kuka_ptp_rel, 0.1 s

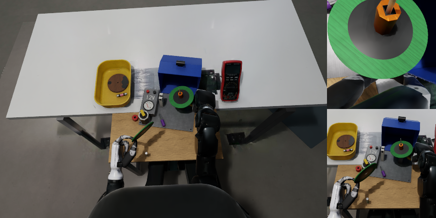R joints -42 11 -15 2 -102 11 55, 531 -115 56, 25 29 -92, 95 -24 18, 0, tips -6 97 165, -6 127 173, -16 96 119, -34 97 119, -51 98 109. L joints 0 23 -29 -24 -3 -3 33, 351 117 150, 51 -82 26, 80 56 21, 2, tips -13 103 167, -14 135 174, 1 103 122, 22 107 121, 38 109 117. Camera 154 -11 853, 40 3 -91, -2 -100 -5

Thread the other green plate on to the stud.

L: PTP_REL {A1 -2.11, A2 0.20, A3 -0.20, A4 0.78, A5 2.88, A6 1.16, A7 -0.15}
L: GRIP(0.0)
